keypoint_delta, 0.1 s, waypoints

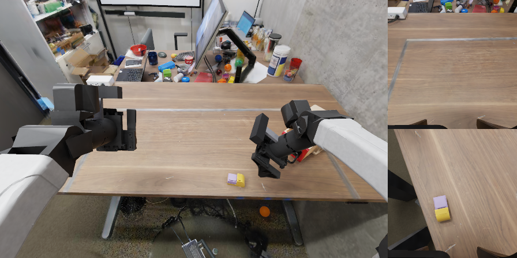R 230 519 324, -46 86 23, 41 -3 91, 74. L -204 396 326, 1 63 77, 100 1 -2, 74. Camera 642, 0 73 69, 100 0 0

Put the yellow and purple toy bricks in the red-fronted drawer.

R483526511518502461480508473
